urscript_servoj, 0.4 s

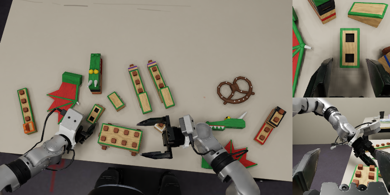R joints -46 -50 56 6 75 -18 69, 218 -9 171, -19 96 19, 97 21 -11, 77. L joints -31 92 -57 -26 -80 7 12, 281 174 40, 68 -32 -66, -44 -90 -2, 47. Camera 99 -30 919, 30 3 -95, 9 -100 0
servoj([-0.7946, -0.8742, 0.9763, 0.1013, 1.3135, -0.3192, 1.2118]) # right
rq_move(16) # right
servoj([-0.5496, 1.6065, -0.9944, -0.4524, -1.3878, 0.1244, 0.2118]) # left
rq_move(110) # left

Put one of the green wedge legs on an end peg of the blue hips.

rq_move(14) # right
servoj([-0.5790, 1.5318, -1.0002, -0.4099, -1.3652, 0.1734, 0.2302]) # left
rq_move(113) # left
